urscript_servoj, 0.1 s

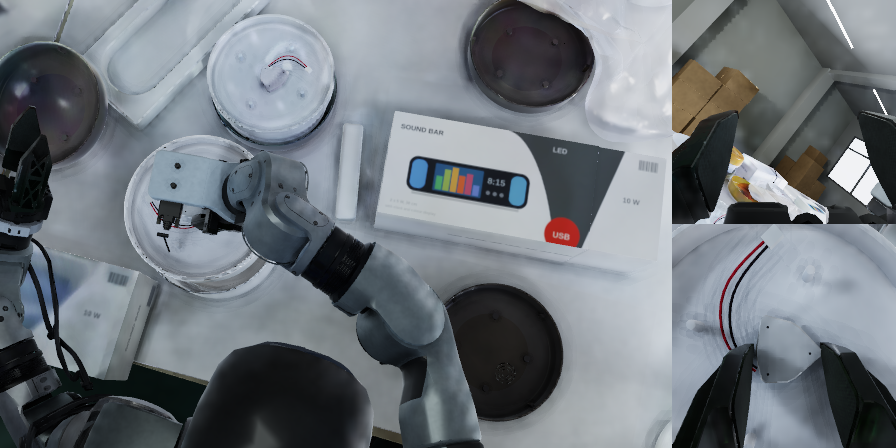R joints -104 8 50 37 21 58 55, 248 192 177, -7 56 -83, 99 12 0, 36. L joints 0 37 50 4 -90 28 -48, 251 351 281, 84 -15 53, -49 -62 61, 69. Camera 105 -11 978, 20 6 -98, 30 -96 0
servoj([-1.8099, 0.1372, 0.8702, 0.6486, 0.3728, 1.0107, 0.9525]) # right
rq_move(144) # right
servoj([0.0025, 0.6396, 0.8693, 0.0775, -1.5699, 0.4869, -0.8396]) # left
rq_move(39) # left

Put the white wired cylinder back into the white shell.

servoj([-1.7515, 0.1650, 0.8903, 0.6664, 0.3539, 0.9691, 0.9208]) # right
rq_move(180) # right
rq_move(36) # left
